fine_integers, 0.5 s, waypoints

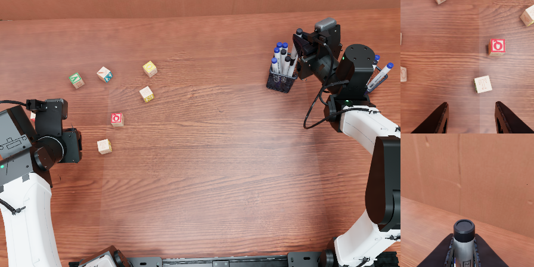R 523 -203 204, 89 41 -18, 42 -91 2, 14. L 296 345 185, 56 -1 -83, 0 -100 1, 36. Camera 29 32 896, 35 2 -94, -3 -100 -3
52284,-20325,20358,-21806,-4947,-18173,1379,29608,34456,18453,29941,-27,9254,3558

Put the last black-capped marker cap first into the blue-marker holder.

51240,-20732,11550,-22192,-4889,-17599,840,29627,34454,18473,29930,-26,9283,3566
